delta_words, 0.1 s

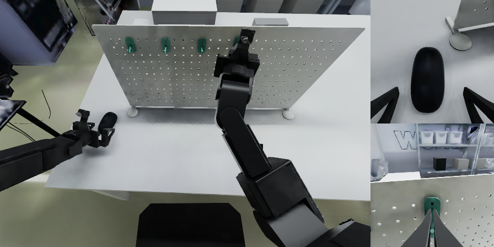R 145 293 414, 22 -1 98, 98 0 -22, 3. L -341 591 324, 24 62 75, 96 -2 -29, 93. Base. Camera 622, 0 86 50, 100 0 0

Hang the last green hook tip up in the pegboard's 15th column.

R down 1 away 2 tipaway 0 close 3 L down 10 away 5 tipaway 0 close 9 B500500500
